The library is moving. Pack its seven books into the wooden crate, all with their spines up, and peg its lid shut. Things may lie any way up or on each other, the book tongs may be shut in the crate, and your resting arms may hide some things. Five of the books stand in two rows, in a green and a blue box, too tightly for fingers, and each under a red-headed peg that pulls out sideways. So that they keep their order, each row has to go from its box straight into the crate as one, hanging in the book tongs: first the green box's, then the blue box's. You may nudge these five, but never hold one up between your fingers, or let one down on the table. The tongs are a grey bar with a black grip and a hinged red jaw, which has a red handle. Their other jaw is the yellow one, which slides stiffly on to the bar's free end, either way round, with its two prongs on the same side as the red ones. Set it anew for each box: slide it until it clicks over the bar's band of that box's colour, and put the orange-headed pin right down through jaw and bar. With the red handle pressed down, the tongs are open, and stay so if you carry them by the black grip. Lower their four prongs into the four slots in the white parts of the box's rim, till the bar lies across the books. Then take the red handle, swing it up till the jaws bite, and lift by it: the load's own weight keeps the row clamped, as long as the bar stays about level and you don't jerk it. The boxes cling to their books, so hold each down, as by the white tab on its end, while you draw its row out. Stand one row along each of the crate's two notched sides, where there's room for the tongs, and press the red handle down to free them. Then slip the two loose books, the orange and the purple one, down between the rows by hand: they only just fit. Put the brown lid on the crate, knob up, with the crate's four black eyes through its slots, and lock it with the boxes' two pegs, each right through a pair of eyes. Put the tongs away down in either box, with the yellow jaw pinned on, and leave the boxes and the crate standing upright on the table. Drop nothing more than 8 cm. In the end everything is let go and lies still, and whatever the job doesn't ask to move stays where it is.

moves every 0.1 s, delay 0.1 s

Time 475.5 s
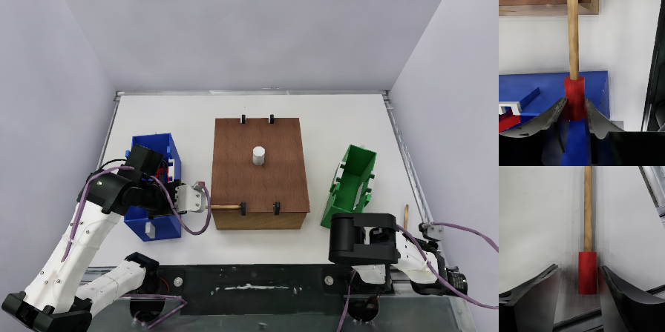C559 R618732318528557577594502465036 L455684329549585520503521402017

R505503496497501499495
R504503497
R503502498
R501502499
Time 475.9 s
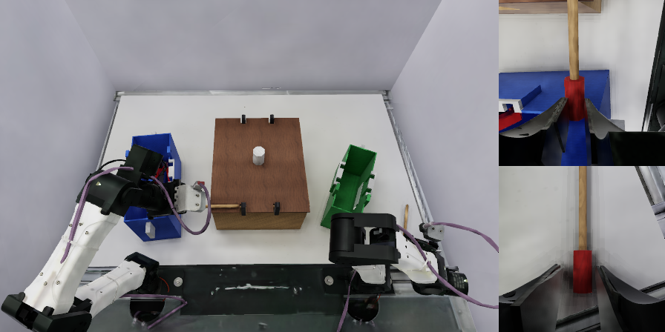C559 R619732317529559576593500464032 L455684329549585520503522402017

hold
R499501500500500500468
R499500500500500500468
R500499500500500500480
